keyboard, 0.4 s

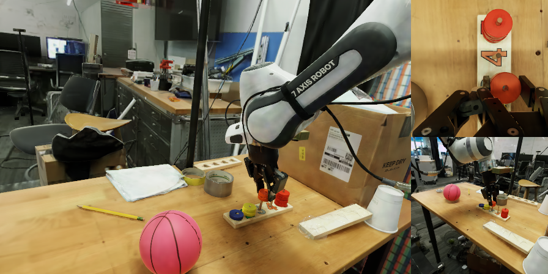R 201 337 614, 26 95 15, 52 -1 -86, 36. Camera 406, 3 30 95, 99 -10 0

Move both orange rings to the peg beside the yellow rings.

> x10
